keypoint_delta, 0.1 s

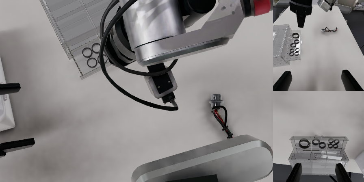R -7 662 247, -11 97 21, -88 0 -48, 59. L -199 643 109, 82 52 25, 31 -4 -95, 88. Camera 848, 0 97 23, 100 0 0

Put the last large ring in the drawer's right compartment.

done
